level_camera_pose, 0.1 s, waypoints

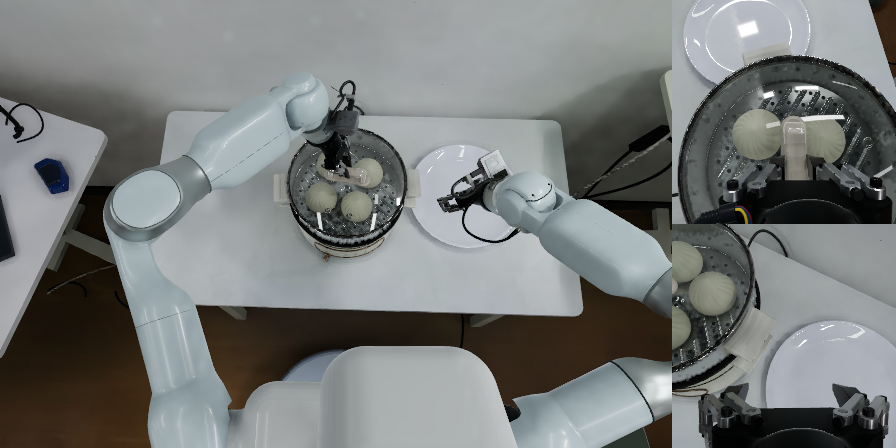R 271 1094 445, -21 89 40, 88 0 48, 90. L 22 1077 490, 30 95 -6, -19 0 -98, 25. Camera 1345, -1 95 32, 100 1 0
R568773361479589540588500548090 L506769373530595494481500402025

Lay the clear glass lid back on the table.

R568773361479589540588500547090 L506769373530595494480500402000
